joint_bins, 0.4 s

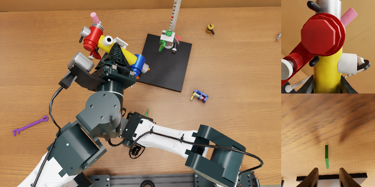R joints 65 112 68 -45 30 -92, 229 24 46, 46 -19 -87, 42 91 2, 27. L joints -48 60 67 -12 -44 -58, 301 94 446, 100 -6 -7, 2 -58 81, 28. Camera 34 43 928, 32 -1 -95, -3 -100 0

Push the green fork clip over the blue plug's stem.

124 130 123 139 126 121 70 128 128 128 128 128 128 0
